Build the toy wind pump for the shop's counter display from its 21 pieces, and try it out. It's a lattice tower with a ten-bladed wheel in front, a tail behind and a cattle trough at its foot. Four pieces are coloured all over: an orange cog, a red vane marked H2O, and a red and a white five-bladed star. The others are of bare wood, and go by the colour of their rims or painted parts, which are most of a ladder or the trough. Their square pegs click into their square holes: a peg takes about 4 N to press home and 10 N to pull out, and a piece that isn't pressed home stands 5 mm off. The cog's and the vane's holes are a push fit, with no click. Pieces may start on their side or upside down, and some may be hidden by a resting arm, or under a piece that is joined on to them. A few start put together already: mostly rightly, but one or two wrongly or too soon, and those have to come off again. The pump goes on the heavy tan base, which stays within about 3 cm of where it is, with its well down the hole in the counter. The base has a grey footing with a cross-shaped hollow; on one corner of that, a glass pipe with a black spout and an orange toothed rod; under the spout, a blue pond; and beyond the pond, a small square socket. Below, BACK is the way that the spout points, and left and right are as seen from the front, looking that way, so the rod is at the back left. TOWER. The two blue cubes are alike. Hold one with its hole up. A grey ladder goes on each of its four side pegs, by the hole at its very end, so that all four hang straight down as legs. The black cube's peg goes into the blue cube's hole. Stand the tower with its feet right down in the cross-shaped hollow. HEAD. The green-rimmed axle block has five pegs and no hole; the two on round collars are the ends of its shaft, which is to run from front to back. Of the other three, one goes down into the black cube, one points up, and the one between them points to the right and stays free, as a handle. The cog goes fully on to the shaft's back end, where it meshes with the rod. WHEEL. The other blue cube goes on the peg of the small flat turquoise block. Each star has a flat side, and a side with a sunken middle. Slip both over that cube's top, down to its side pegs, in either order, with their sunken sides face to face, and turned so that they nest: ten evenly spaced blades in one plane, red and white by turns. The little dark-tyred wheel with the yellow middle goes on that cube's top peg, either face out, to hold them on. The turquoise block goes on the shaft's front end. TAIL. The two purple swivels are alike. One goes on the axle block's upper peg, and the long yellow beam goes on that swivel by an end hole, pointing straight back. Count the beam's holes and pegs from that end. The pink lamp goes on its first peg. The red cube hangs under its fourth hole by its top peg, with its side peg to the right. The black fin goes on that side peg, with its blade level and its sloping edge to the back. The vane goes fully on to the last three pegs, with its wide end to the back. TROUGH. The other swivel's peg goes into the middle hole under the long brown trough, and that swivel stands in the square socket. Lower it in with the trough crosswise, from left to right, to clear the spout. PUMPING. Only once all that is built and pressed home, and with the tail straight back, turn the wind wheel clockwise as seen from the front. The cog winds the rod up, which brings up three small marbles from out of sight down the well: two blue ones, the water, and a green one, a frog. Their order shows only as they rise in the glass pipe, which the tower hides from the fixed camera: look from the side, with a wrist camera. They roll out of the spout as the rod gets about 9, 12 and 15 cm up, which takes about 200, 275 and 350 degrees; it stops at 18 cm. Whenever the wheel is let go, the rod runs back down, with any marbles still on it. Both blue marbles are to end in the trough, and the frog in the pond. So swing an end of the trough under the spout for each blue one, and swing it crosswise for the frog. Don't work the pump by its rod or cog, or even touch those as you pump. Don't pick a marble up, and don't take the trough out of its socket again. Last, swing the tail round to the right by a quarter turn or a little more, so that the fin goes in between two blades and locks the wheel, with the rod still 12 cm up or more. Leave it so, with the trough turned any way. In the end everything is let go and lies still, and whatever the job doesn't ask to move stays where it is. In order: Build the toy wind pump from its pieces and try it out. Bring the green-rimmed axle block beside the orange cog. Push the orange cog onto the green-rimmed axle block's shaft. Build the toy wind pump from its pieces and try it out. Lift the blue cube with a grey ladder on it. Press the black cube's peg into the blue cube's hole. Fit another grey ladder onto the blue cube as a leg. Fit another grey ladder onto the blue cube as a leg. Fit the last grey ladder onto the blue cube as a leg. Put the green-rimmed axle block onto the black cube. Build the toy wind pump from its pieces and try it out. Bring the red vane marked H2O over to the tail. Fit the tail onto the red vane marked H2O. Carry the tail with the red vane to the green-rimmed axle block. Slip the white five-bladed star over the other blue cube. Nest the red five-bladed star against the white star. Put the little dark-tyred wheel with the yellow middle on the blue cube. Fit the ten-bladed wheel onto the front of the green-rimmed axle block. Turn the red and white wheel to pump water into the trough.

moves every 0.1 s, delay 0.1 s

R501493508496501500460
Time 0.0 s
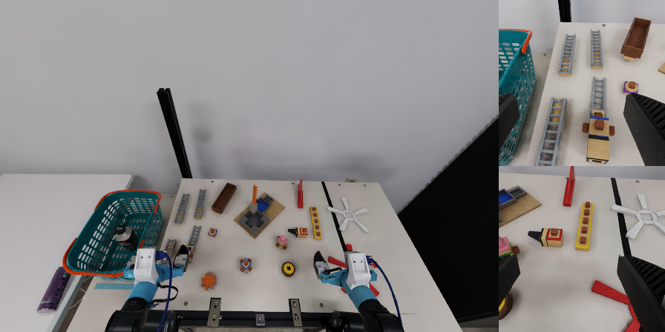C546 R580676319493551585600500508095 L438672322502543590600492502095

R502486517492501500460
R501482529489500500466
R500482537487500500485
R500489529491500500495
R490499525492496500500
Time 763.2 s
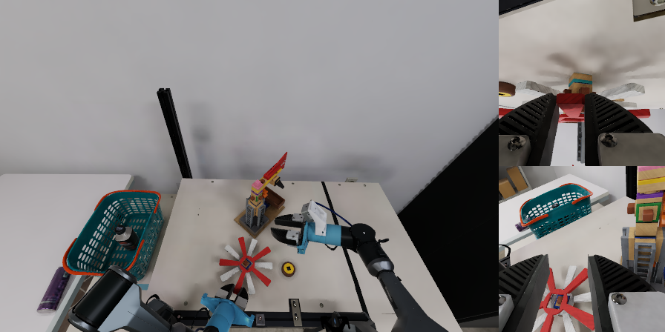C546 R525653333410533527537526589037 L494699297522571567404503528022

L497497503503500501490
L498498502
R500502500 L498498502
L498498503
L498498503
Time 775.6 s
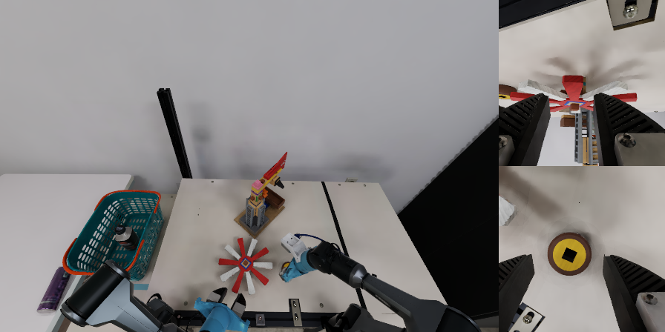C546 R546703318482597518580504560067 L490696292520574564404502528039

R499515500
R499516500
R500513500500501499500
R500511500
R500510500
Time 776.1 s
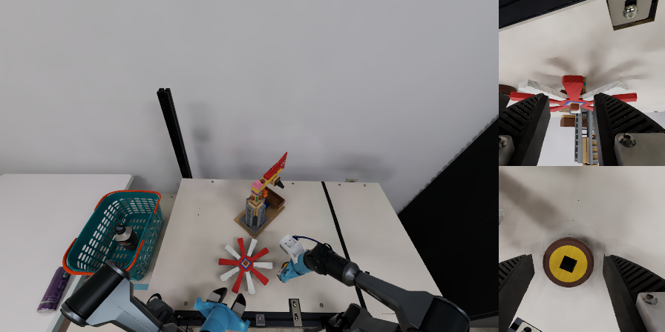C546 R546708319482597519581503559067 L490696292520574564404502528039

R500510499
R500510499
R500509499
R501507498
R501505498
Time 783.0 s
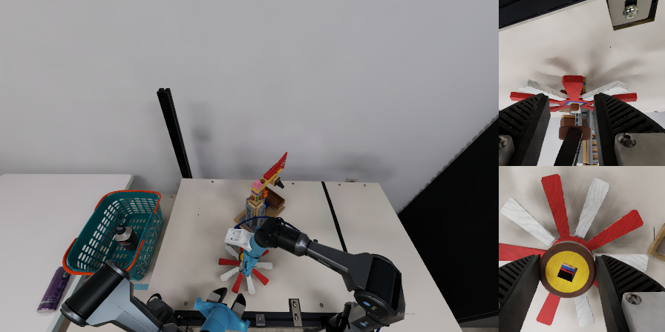C546 R502691321475597503528504596051 L490696292520574564404502528039

R500512500
R500512500
R500510500
R500509500
R500509500
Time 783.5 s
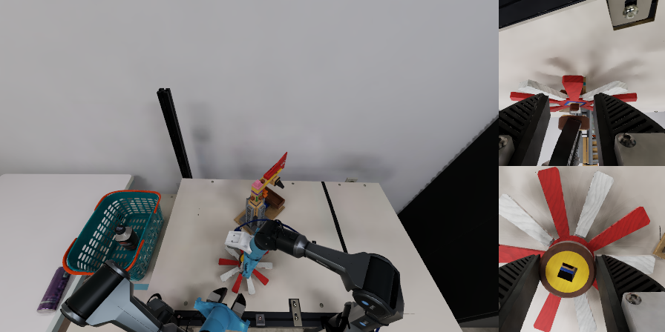C546 R502694321475597503528504596051 L490696292520574564404502528039

R500507500
R500505500
R500503500
R500503500
R500503500
R500503500
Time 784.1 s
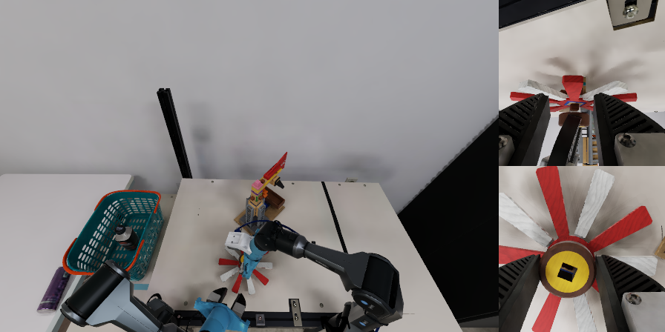C546 R502695321475597504528504596051 L490696292520574564404502528039

R500503500
hold
hold
hold
hold
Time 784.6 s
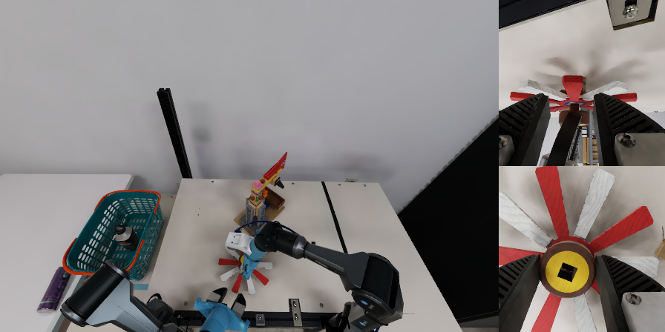C546 R502696321475597504528503596051 L490696292520574564404502528039

hold
R500501500
R500502500
R500503500
R501503500
R501503500
R501503500
R501503500
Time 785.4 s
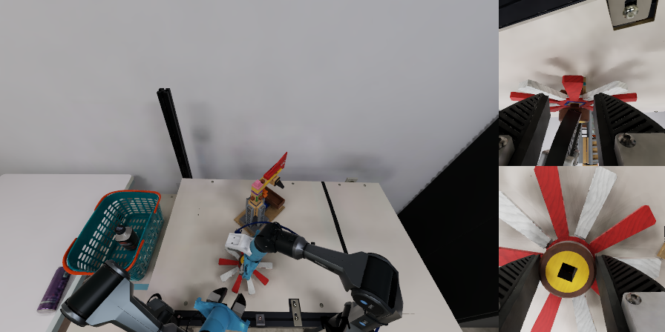C546 R502697321474597504528503596051 L490696292520574564404502528039

R502504499
R502504499
R502503499
R502501500
R502501499
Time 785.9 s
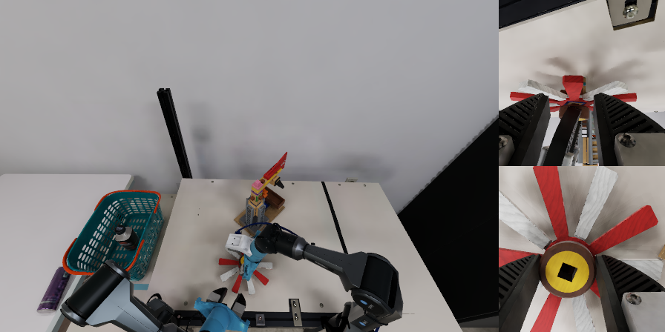C546 R502698321474596504527503596051 L490696292520574564404502528039

R502501499
R502501499
R502501499
R502501499
R502501499
R502501499
R502501499
R502501499
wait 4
R500500502
R498499503501500501490
R499502502501500500490
R501505501500500499490
R502507500500500498490
R504509499499500497490
R505511499499500496490
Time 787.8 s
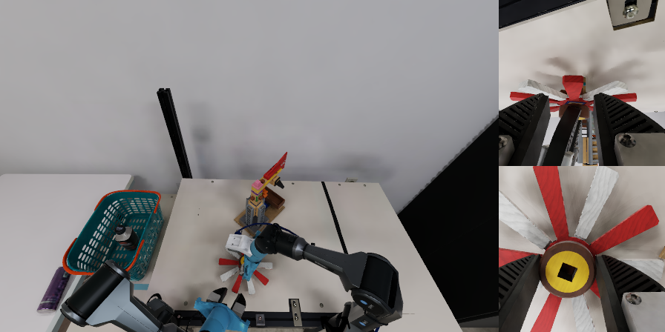C546 R502699321474596504528503596051 L490696292520574564404502528039

R506513498498499496490
R508515497498499495490
R509516496498499495490
R509514496498499495490
R508513497498500495490
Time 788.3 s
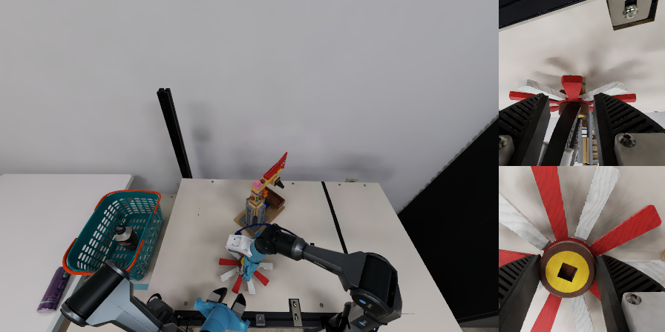C546 R502700321474597504528503596051 L490696292520575564404502528039

R508513497498500495490
R508513497498499495490
R504508498499499497490
R501503500500500499490
R498499502501500501490
R496496504501500502490
R496495504
R495494504502500502490
R495494504502500502490
R495494504
R495494504
R495494504
R495494504
R496494505502500502490
R496494505502500502490
R495494504
R495494504
R495494504
R495494505502500502490
R496494505
R496494505
R495494504
R495494504
R495494504
R496494505
R496494505
R495494504
R495494504
R495494504
R496494505
R496494505
R495494504
R495494504
R495494504502500502517
R496494505502500502517
R496494505502500502514
R495494505
R495494504
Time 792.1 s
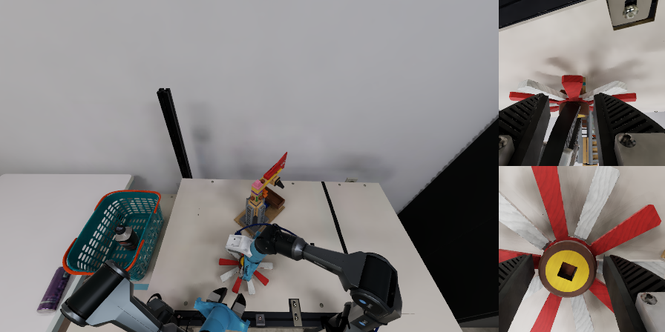C546 R502700321474597504528503596067 L490696292520575564404502528039

R495494504
R495494504
R498486504
R500478503
R506469503 L499498501499499498530
R511463504502502503500 L499496502498498496530
R522469510501506503500 L498492505496495492516
R532478514501510502500 L496490508495492490500
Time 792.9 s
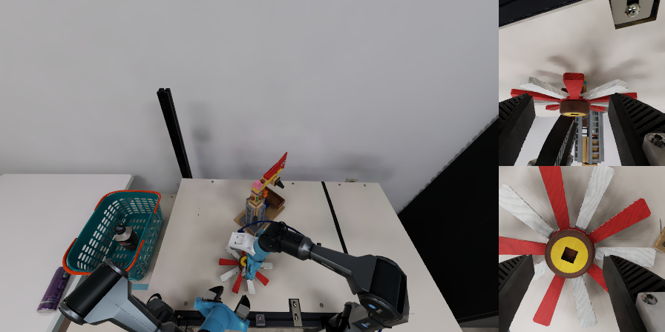C546 R507692321474596505529503595067 L490695292523575562404506527068

R533486515501511502500 L495490509495491489500
R537493511500512501500 L493490510495491489500
R539496510499513501500 L492491511494490489500
R541497509499515502500 L490491512494489489500
R528496507500510502500 L492496509496492493500
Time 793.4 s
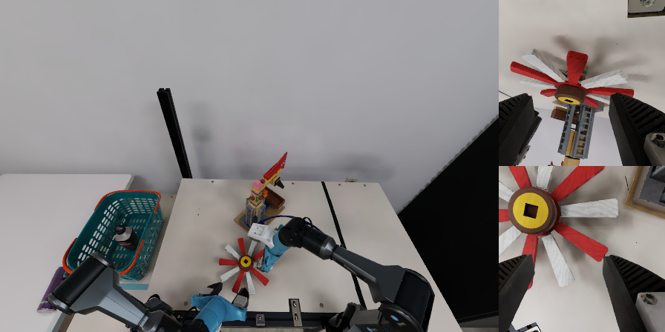C546 R524690325475596508546504589067 L490690295528576558404524515068

R528497504500511502500 L491497508496492493500
R532499502500512502500 L490496510496490492500
R539500502500515502500 L489495511495489490500
R527499502501511502500 L491497508496491493500
R527500500501511502500 L489498509496490493500
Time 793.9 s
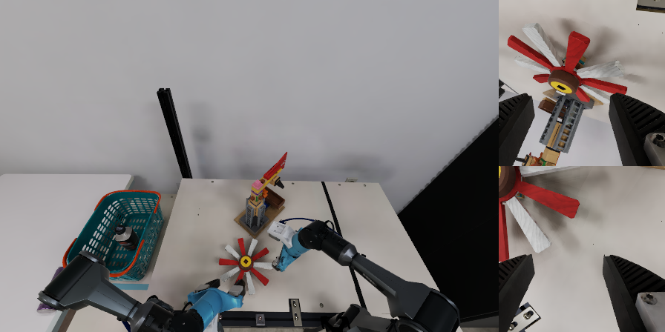C546 R538691324476597511560506580067 L488687298531576557407537502068

R531501498501513503500 L488497510495488492500
R531502498501514503500 L487497510495488492500
R522501499501511502500 L485496511493485490500
R514499501501508502500 L484496512492483488500
R507497503502505502500 L483497512491480487500
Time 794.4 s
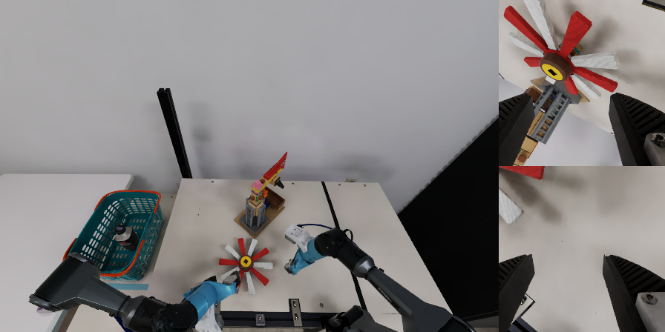C546 R550694321477597513571508570067 L484684302532577556414548483068

R502496503502502502500 L483497511491480488500
R499495503502501502500 L483498510490479488500
R498495504502501502500 L484499509490478489500
R499495504 L486499507490478489500
R499495504 L488500505489478490500
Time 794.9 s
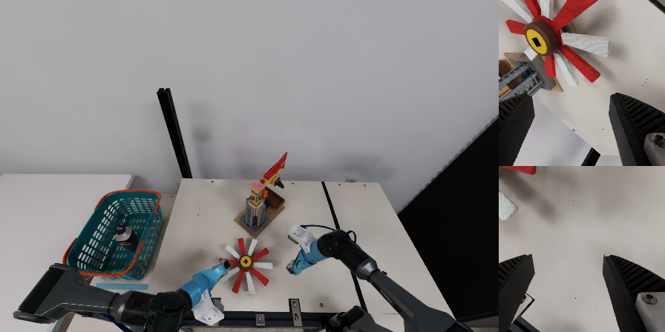C546 R551694321477596513573508568067 L478683306527580554430555453068

R499495504 L490502504489478491500
R499495504 L492503503488478492500
R499495504 L495505501487478493500
R498495504 L497506500487478494500
R498495504 L501508499486478495500
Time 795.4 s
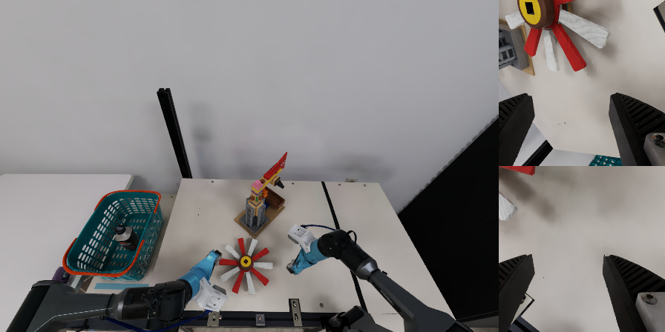C546 R551694321477596513573508568067 L474684307518586547454550426068

R498495504 L505509499486479495500
R498495503 L509510500485480495500
R498495504 L513510500484480494500
R498496504 L520510501483481493500
R498495504 L524510502483482493500
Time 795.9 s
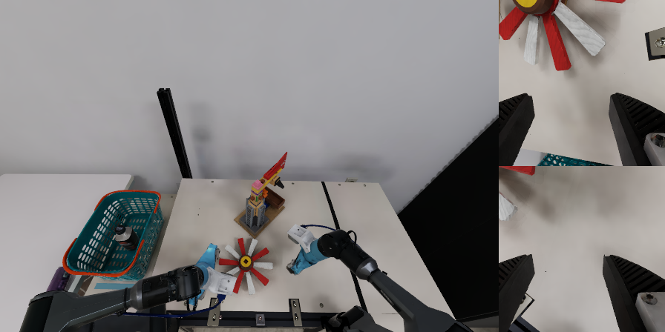C546 R551694321477596513573508568067 L476686307510594532481533408068

R498495504 L530509505483484492500
R498495504 L534509508483485491500
R498495504 L541506513483486488500
R498495503 L542504515485488487500
R498496503 L535503514489492489500
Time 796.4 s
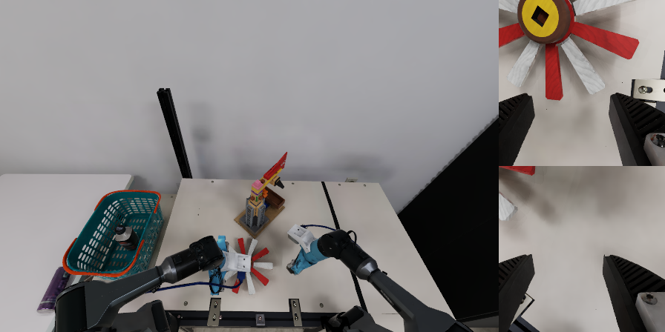C546 R551693321477596513573508568067 L489689309514599510505509401068

R499496503 L530501514492494491500
R499497503 L525500513495496492500
R499497503 L523500513496496492500
R499497503 L520500512497497493500
R499497503 L517500512497497494500
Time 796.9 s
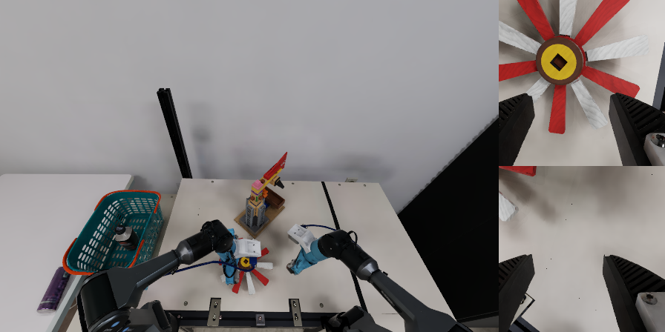C546 R551693321476596514573508568067 L497689313523597501511499401068

R499497503 L515500511498498495500
R499497503 L513500510499498495500
R499498503 L511501508499498496500
R499498503 L511500509499498496500
R499498503 L511500510499498496500
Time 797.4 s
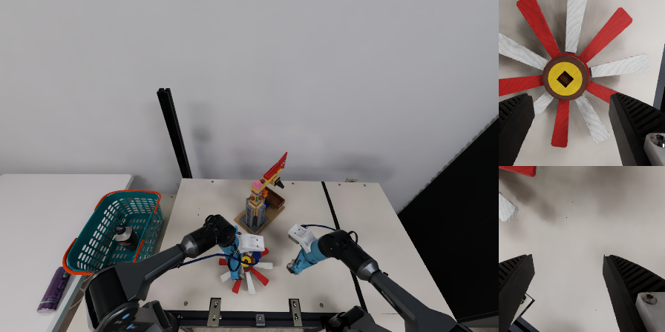C546 R551693321476596514573508568067 L501688315527596498512495401068

R499498503 L510500509500498496500
R499498502 L508501507500498497500
R499498502 L506501506
R499498502 L505501506
R499498502 L505501506
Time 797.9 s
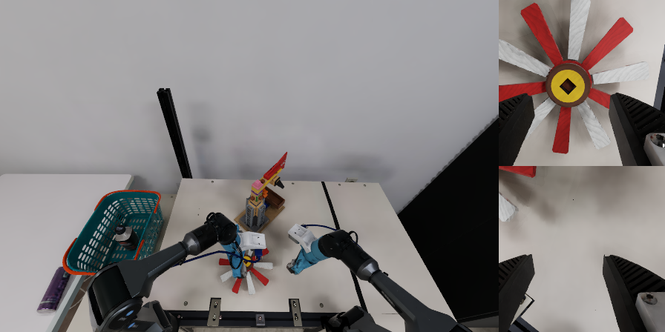C546 R550693322476596515573508568067 L502688316528596498513494401068

R499498502 L505501506
R499499502 L504502506
R499499502 L504502506
R499499502 L504501506
L505501506
L505502506
L504502505
L504501505
L504501505
L504502505
L504501505
L504501505
L504502505
L504501505
L504501505
L504502505
L504502505
L504501505
L504501505
L504501505
L504502505
L506509506
L507515506
L505514504
L504516502
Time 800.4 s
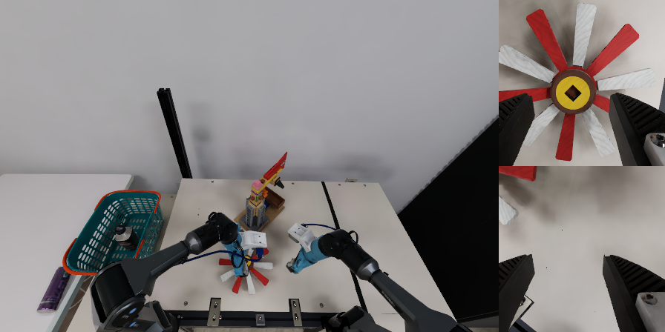C546 R550692322476596515573508568067 L504690317530595499514495401068

L504516501
L504517501
L503516501
L503514500
L503513499
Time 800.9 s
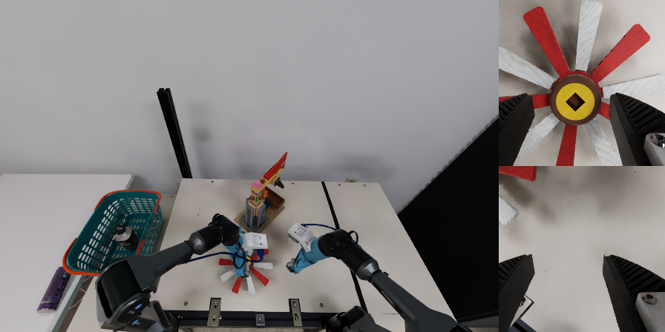C546 R550692322476596515573508568067 L505694318530595499515495401068

L504513499
L503512499
L502510499
L502508499
L501507498
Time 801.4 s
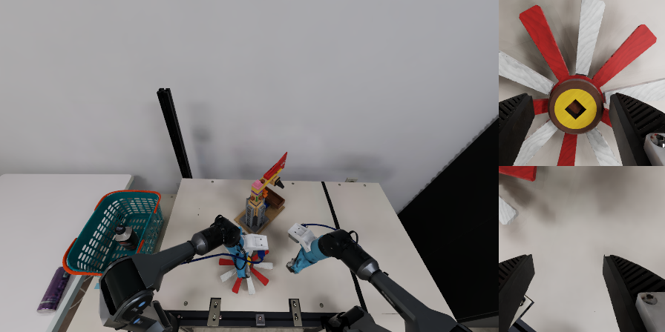C546 R550692322476596515573508568067 L506697318530595499515495401068

L501506498
L501506498
L501505498
L501505498
L501505498
L501505498
L501505498
L501504499
L500503500
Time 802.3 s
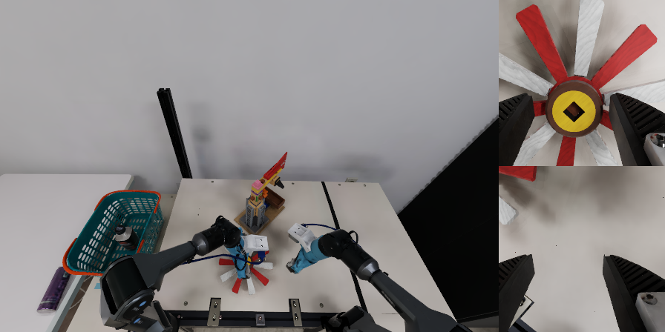C546 R550692322476596515573508568067 L506698318530595499515494401068

hold
hold
hold
L500501500500500500460
L500501500500500500460
L500500500500500500460
